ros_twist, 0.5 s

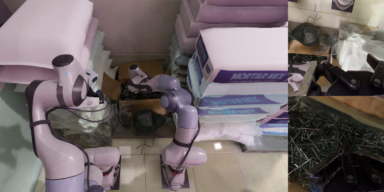R 620 17 198, -4 -10 -99, -46 88 -7, 8. L 231 260 679, 8 1 -100, -17 99 0, 88. Camera -176 0 1379, 54 -3 -84, -2 -100 2

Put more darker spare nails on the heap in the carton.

right_twist: {linear: {x: 0.001, y: -0.001, z: -0.025}, angular: {x: 0.00, y: -0.01, z: 0.01}}
right_gripper: {position: 0.000}
left_twist: {linear: {x: 0.000, y: 0.000, z: 0.000}, angular: {x: 0.00, y: 0.00, z: 0.00}}
left_gripper: {position: 0.088}
